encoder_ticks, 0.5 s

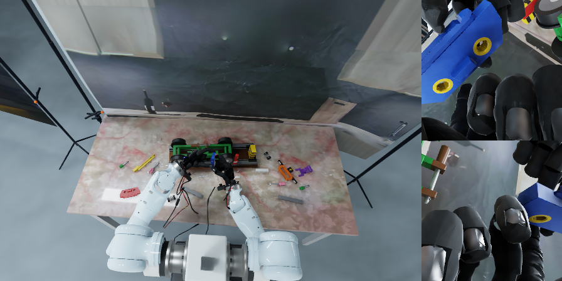R joints -88 -80 62 -75 -14 -39 -23, 443 -5 238, 10 85 52, -99 13 -1, 46, tips -42 -110 201, -13 -168 194, -7 -127 125, 12 -123 117, 18 -112 91. L joints 85 -66 -70 -100 16 -15 -16, 439 -1 266, -13 -99 -1, 99 -13 -1, 63, tips -35 108 216, -9 178 211, 4 121 123, 13 120 110, 28 119 94. Camera -91 -23 1274, 54 3 -84, 5 -100 0
1050,1137,2748,1194,1886,1607,1787,46,-42,-110,201,-13,-168,194,-7,-127,125,12,-123,117,18,-112,91,3010,1302,1253,911,2234,1876,1871,63,-35,108,216,-9,178,211,4,121,123,13,120,110,28,119,94

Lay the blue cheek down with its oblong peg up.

1050,1137,2748,1194,1886,1607,1787,0,-42,-111,201,-13,-168,194,-7,-127,124,12,-123,117,18,-112,91,3011,1301,1253,907,2237,1882,1875,0,-20,117,215,2,164,205,4,121,123,13,120,110,28,119,94
